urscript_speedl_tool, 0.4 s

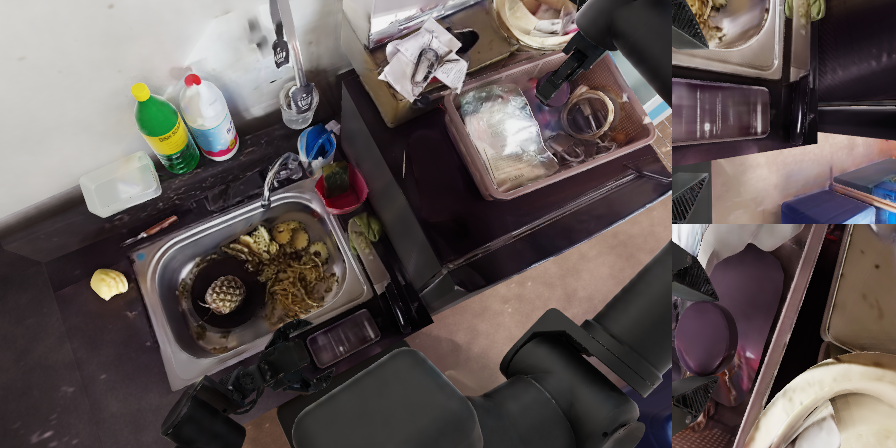R 419 751 507, -3 100 1, 75 1 66, 67. L -26 1042 38, 63 71 32, 45 0 -89, 102. Camera 1134, 0 96 30, 100 0 0

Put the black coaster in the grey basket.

speedl(in_tool([0.000, 0.001, 0.077, -0.02, 0.07, 0.08]), a=5) # right
rq_move(121) # right
speedl(in_tool([0.000, 0.000, 0.000, 0.00, 0.00, 0.00]), a=5) # left
rq_move(0) # left
